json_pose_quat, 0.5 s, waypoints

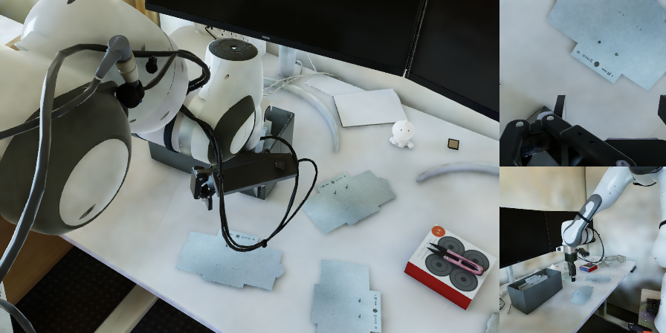R 513 -64 107, 0 3 -100, -67 74 2, 88. Camera -72 -336 915, 62 25 -74, 38 -93 0
{"arm": {"position": [0.513, -0.064, 0.107], "rotation": [0.006, -0.358, 0.934, 0.013], "gripper": 0.088}}

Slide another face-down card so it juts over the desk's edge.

{"arm": {"position": [0.513, -0.072, 0.036], "rotation": [0.001, -0.116, 0.993, 0.000]}}
